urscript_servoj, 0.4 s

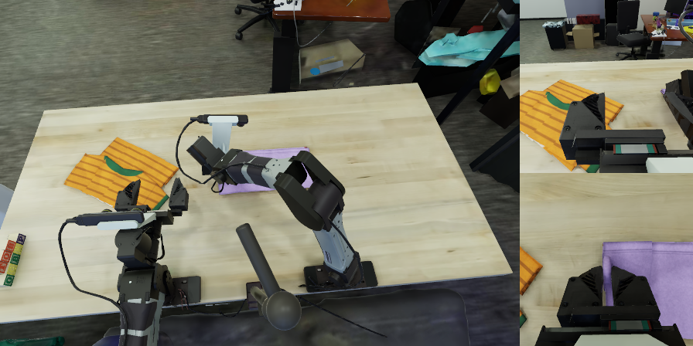R joints 49 116 80 -19 23 42, 395 89 41, 64 14 -75, 4 -99 -14, 12. L joints -1 1 1 -2 1 2, 264 243 166, 100 -2 -4, -2 -100 -2, 93. Camera -112 -20 851, 48 -3 -87, -8 -100 -1
servoj([0.8503, 2.0310, 1.3994, -0.3265, 0.4080, 0.7325]) # right
rq_move(223) # right
servoj([-0.0138, 0.0164, 0.0102, -0.0383, 0.0165, 0.0283]) # left
rq_move(0) # left

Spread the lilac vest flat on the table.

servoj([0.8911, 2.1302, 1.5172, -0.4601, 0.5484, 0.7331]) # right
rq_move(255) # right
